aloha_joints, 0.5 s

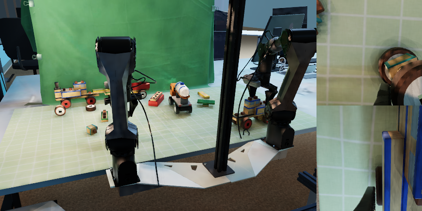R joints -20 69 -43 2 68 -117, 174 -354 111, 0 -1 -100, 99 11 0, 83. L joints -16 74 -45 5 50 -20, 251 244 99, 25 -1 -97, 3 -100 1, 51. Camera -689 424 499, 88 -31 -36, -33 -94 0
[-0.273, 1.292, -0.782, 0.079, 0.879, -0.353, 0.52, -0.342, 1.207, -0.757, 0.029, 1.179, -2.038, 0.84]

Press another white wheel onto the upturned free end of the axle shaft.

[-0.272, 1.307, -0.761, 0.099, 0.843, -0.362, 0.39, -0.342, 1.207, -0.757, 0.029, 1.179, -2.038, 0.84]
